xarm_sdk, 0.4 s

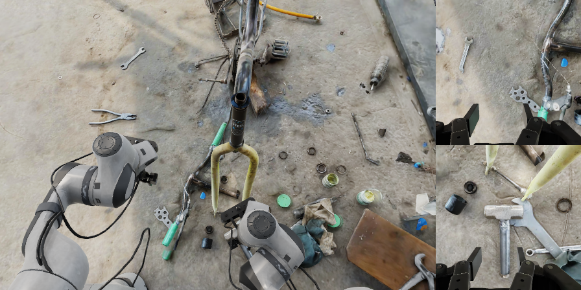R 256 -92 185, -1 2 -100, 62 -78 -2, 49. L 379 291 261, 1 0 -100, -4 -100 0, 61. Camera 163 -11 1253, 37 6 -93, 16 -99 0
right.set_servo_cartesian([256.4, -91.9, 184.7, -178.7, -0.2, 38.3])
right.set_gripper_position(472)
left.set_servo_cartesian([379.1, 291.1, 261.4, -179.8, -0.5, -2.3])
left.set_gripper_position(584)

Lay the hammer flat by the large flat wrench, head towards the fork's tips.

right.set_servo_cartesian([257.5, -90.8, 186.7, -178.5, -0.5, 38.4])
right.set_gripper_position(474)
left.set_servo_cartesian([379.0, 291.2, 261.6, -179.8, -0.5, -2.3])
left.set_gripper_position(587)
